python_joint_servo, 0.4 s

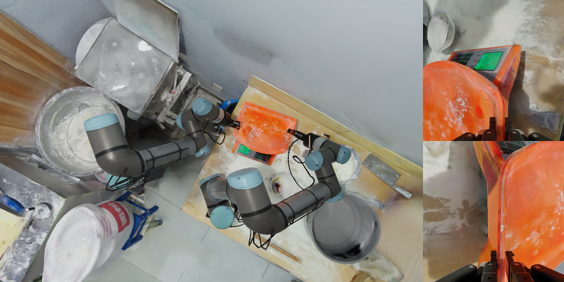R joints 40 -72 100 -96 -55 -54, 529 -459 149, 24 60 -76, -3 79 61, 13. L joints 42 -71 114 -163 -113 -57, 451 -184 152, 3 -61 -79, -4 79 -61, 13. Camera 232 -125 1458, 8 3 -100, 35 -94 0
right.servo_j([0.695, -1.264, 1.747, -1.667, -0.967, -0.947])
right.gripper.move(0.013)
left.servo_j([0.733, -1.242, 1.981, -2.850, -1.969, -0.994])
left.gripper.move(0.013)

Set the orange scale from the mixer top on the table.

right.servo_j([0.696, -1.258, 1.743, -1.663, -0.968, -0.949])
right.gripper.move(0.000)
left.servo_j([0.734, -1.238, 1.982, -2.853, -1.972, -0.992])
left.gripper.move(0.000)
